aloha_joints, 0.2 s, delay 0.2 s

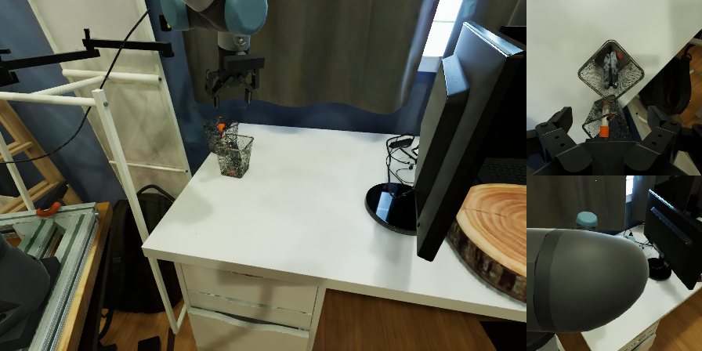R joints -155 -72 105 -127 -77 105, 442 419 229, -4 24 -97, -98 -19 -1, 85. Camera 320 -319 480, 23 80 -56, 96 -28 1
[-2.701, -1.254, 1.824, -2.209, -1.342, 1.827, 1.00]

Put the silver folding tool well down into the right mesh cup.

done
